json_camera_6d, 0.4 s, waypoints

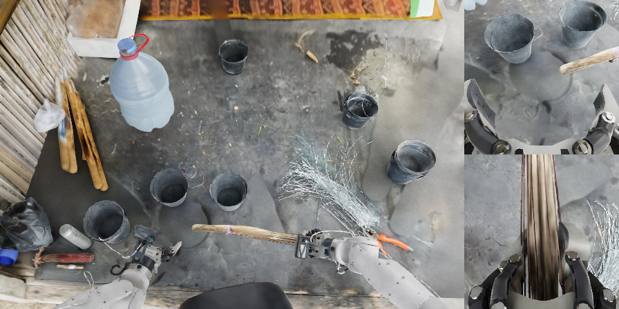R 243 301 1199, -60 1 80, 17 -98 14, 29. L -228 267 1135, 30 -56 77, 94 29 -16, 125. Camera 1352, -1 -47 -88
{"right": {"position": [0.243, 0.301, 1.199], "rotation": [-0.783, -0.219, -0.582, 0.169, -0.976, 0.139], "gripper": 0.029}, "left": {"position": [-0.228, 0.267, 1.135], "rotation": [0.129, -0.775, -0.619, 0.945, 0.285, -0.161], "gripper": 0.125}}

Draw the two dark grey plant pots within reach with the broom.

{"right": {"position": [0.236, 0.348, 1.237], "rotation": [-0.727, -0.383, -0.570, 0.227, -0.917, 0.327], "gripper": 0.000}, "left": {"position": [-0.227, 0.267, 1.134], "rotation": [0.129, -0.775, -0.619, 0.945, 0.285, -0.160], "gripper": 0.126}}
